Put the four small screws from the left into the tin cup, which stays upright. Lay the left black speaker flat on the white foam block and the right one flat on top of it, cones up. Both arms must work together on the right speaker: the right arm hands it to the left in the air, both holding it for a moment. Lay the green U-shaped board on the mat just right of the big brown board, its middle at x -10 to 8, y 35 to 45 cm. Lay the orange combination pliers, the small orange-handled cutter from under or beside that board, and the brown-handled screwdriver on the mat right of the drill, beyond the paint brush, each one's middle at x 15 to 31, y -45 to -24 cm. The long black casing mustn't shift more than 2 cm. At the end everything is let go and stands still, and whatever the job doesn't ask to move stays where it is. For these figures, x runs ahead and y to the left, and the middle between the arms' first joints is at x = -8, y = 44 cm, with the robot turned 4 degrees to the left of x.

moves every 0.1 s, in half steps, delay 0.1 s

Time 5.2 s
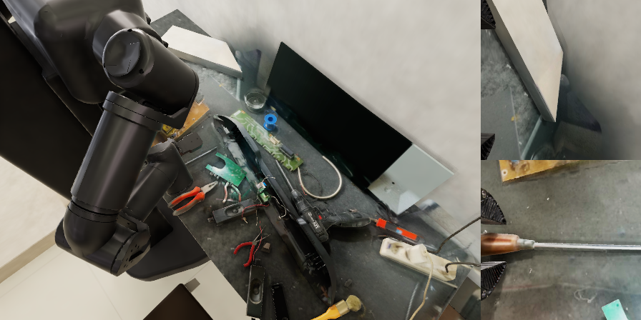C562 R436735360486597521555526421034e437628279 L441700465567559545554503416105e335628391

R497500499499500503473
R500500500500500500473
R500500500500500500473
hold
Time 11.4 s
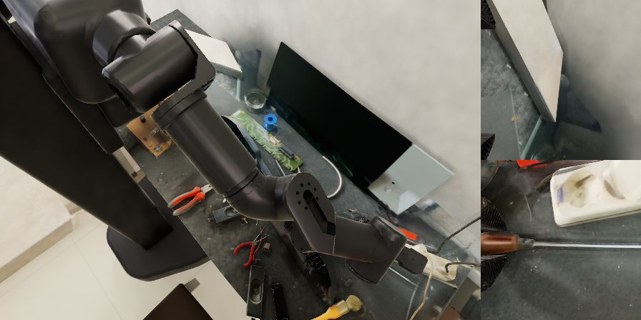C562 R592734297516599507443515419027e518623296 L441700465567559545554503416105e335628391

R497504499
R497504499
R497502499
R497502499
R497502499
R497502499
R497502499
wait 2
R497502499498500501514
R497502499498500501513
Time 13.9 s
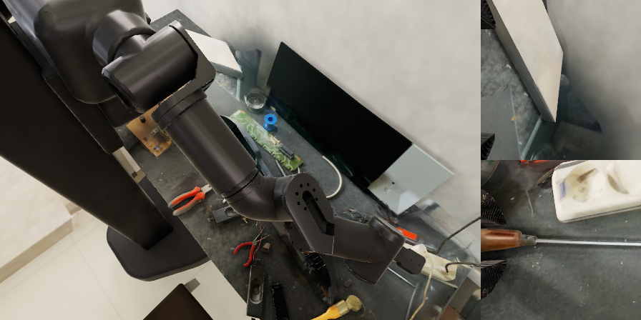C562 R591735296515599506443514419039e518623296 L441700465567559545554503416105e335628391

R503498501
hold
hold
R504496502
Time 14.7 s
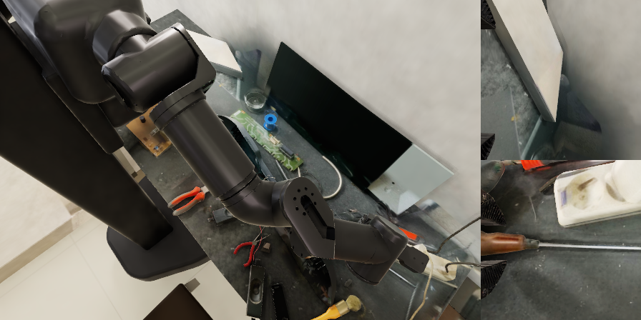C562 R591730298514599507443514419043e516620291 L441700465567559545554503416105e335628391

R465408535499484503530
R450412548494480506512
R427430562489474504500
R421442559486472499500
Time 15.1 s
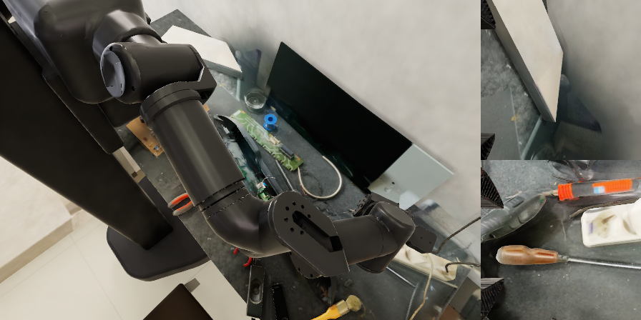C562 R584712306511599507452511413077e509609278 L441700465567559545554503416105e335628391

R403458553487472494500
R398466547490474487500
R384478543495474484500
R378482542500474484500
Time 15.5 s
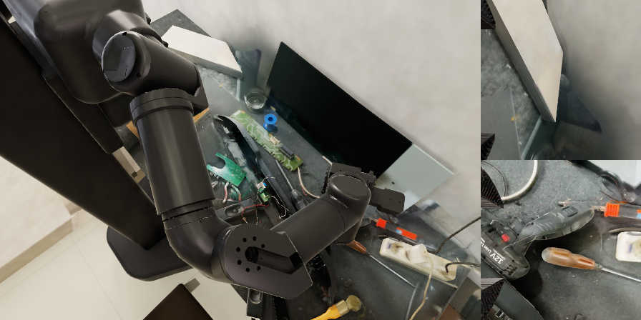C562 R565705315516599500470505405077e492610269 L441700465567559545554503416105e335628391

R369490538502474485500
R368494536502474485500
R362502533500472488500
R360510534498470489500
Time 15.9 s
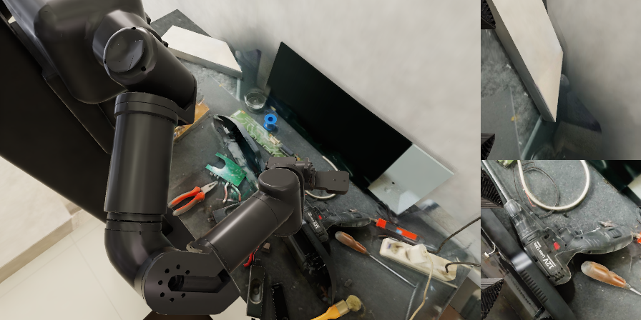C562 R540703322528596504489507401077e468611264 L441700465567559545554503416105e335628391

R359520533496468493500
R356526532496468498500
R357530529496468500500
R356534527495468503500
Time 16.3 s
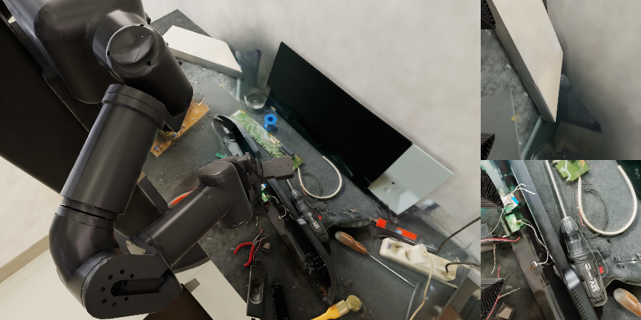C562 R514707327534594507513503401077e448606264 L441700465567559545554503416105e335628391

R356534527496468505500
R355534526499468505500e456468508
R352536525499468505500e466470506
R354538524499470505500
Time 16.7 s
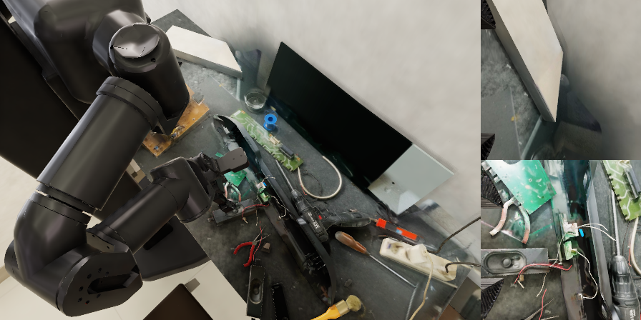C562 R488713332533594512536499407077e439599265 L441700465567559545554503416105e335628391

R363540521501470506500
R376542515502470503500
R412534508501476502500
R437526507501484502500
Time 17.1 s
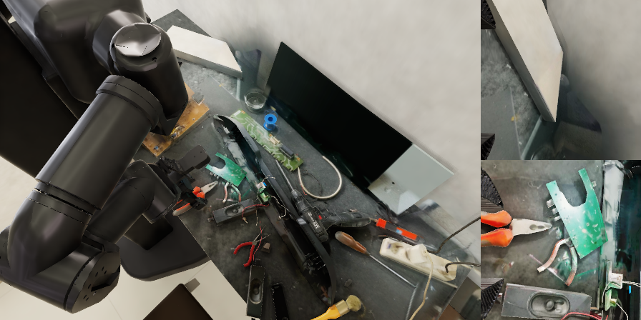C562 R464720336529594518555499416077e437597266 L441700465567559545554503416105e335628391

R475512505500492500500
R487506501
R500502500
hold
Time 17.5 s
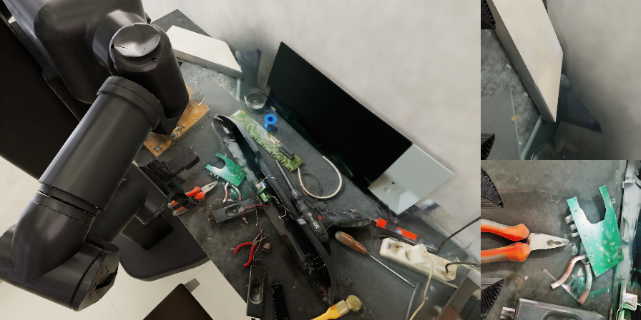C562 R459723336528594520559500419077e437599266 L441700465567559545554503416105e335628391

hold
R501512502
R504522502
R505538504
R506550506
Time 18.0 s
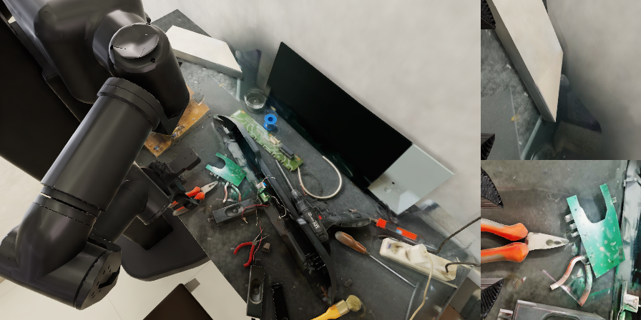C562 R460725337528594520559500419077e437601266 L441700465567559545554503416105e335628391

R506552506
R506548506
R503534505
R502522503
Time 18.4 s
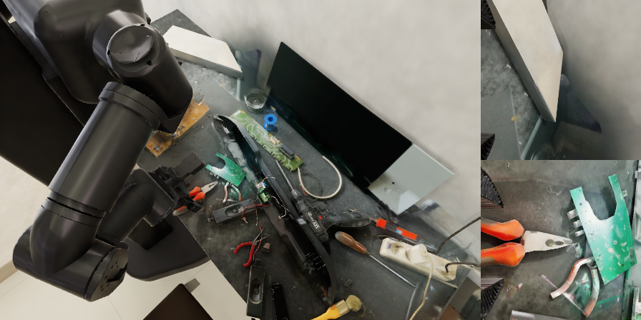C562 R461734338528594520559500419077e436609269 L441700465567559545554503416105e335628391

R499512503501500502460
R498504501501500502460
R499502498500500500460
R499502498500500500460
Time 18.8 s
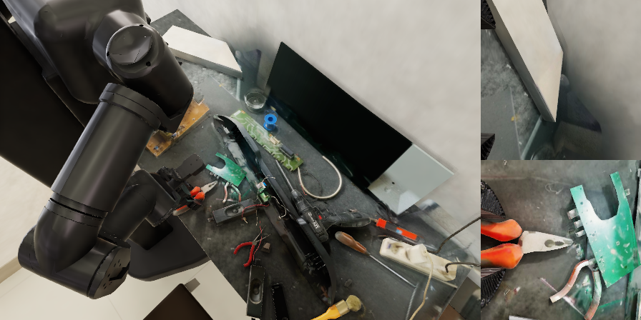C562 R461736338527594520559500419056e436611270 L441700465567559545554503416105e335628391

R499502498500500500460
R499502498500500500460
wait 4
R500486496499502498490
R499470494
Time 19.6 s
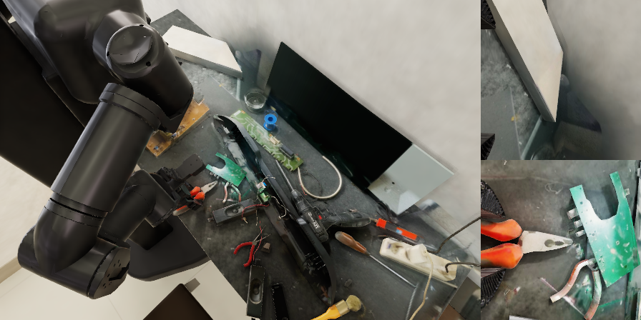C562 R461736338528594520558500419056e436610269 L441700465567559545554503416105e335628391

R518440492500510496490
R537420485500516493490
R568412481501520490490
R590414475501524490490
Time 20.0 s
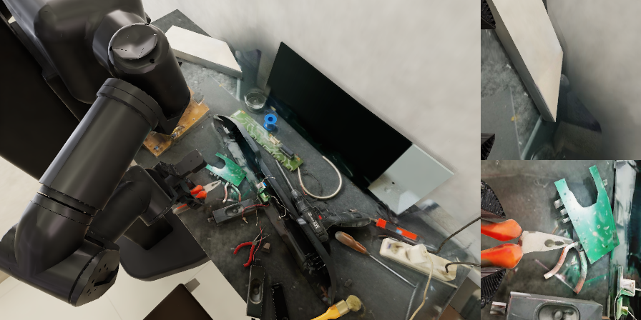C562 R466724335532593517551498414056e435601267 L441700465567559545554503416105e335628391

R616420476501526486490
R624428473500528484490
R629438475500528484490
R634444474500528484490
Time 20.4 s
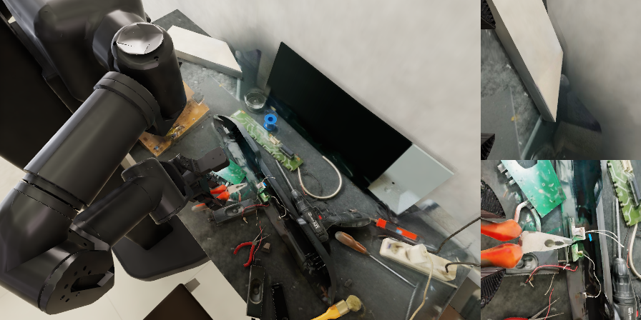C562 R487710330542590510533495406056e435594266 L441700465567559545554503416105e335628391

R642452476501526483490
R645456477501526483490
R645462474504526486490
R647468473505528488490
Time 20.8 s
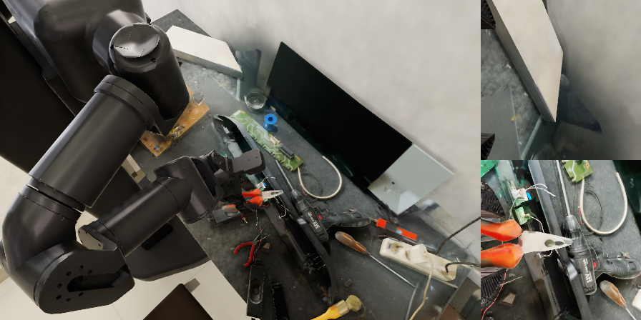C562 R512702324550587501513494401056e437601266 L441700465567559545554503416105e335628391

R651472469503528489490
R650474471504526491490
R648478468504526495490
R646482464505528497490
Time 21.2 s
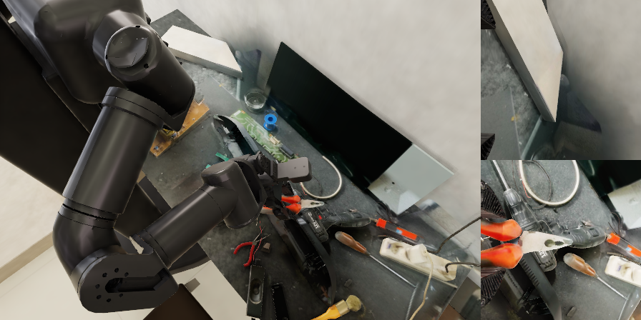C562 R539699318552585493493496400056e450614267 L441700465567559545554503416105e335628391

R646486460504528500490
R642492458505526504490
R640500450507526508490
R634506444508526509490
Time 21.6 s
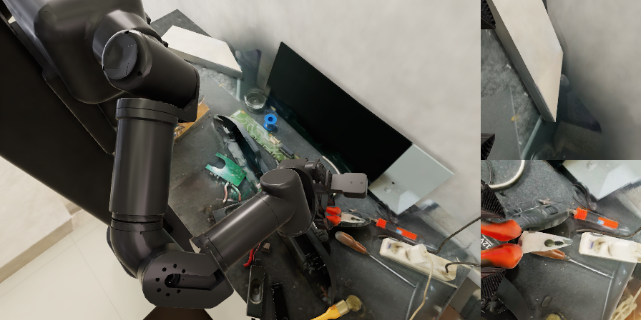C562 R566699310546588487474500403056e471621269 L441700465567559545554503416105e335628391

R620516436510528513490
R610526435513526513490
R589544422510526513490
R571556416509526511490
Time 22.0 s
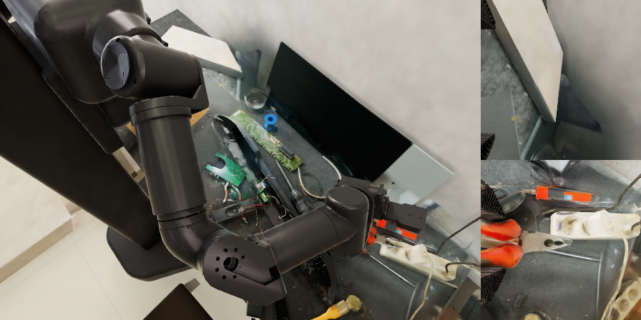C562 R588704297535593487456504410056e492620273 L441700465567559545554503416105e335628391

R544578413502522508490
R530586413496518505490
R514594429493512504490
R510592443492508502490
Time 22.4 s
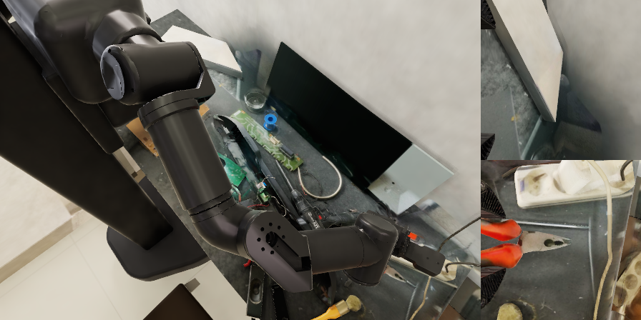C562 R597720280529594484444503417056e505620281 L441700465567559545554503416105e335628391

R509576472496506500490
R506560490
R508534502
R505518501
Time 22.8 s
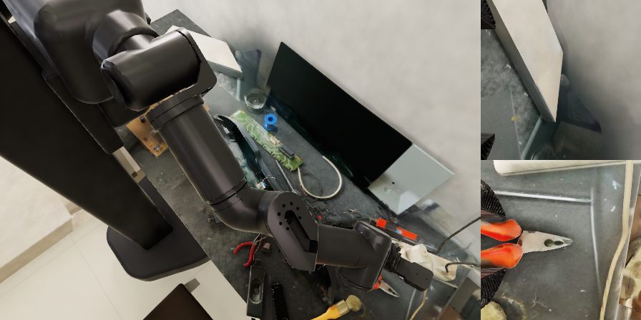C562 R597735274528594480441500419056e512626291 L441700465567559545554503416105e335628391

R505504501
R505502501
R500500500500500500490
R500500500
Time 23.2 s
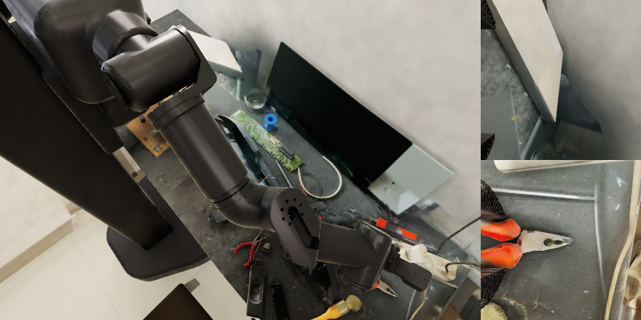C562 R597736274527594480441500419056e513626293 L441700465567559545554503416105e335628391

hold
hold
hold
R500500500500498500514
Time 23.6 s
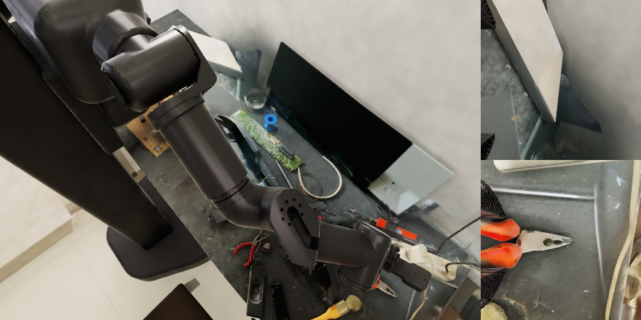C562 R597736274527594480441500419055e513626293 L441700465567559545554503416105e335628391

R500498500500498500514
R500498500500500500513
R501498502500500500506
hold
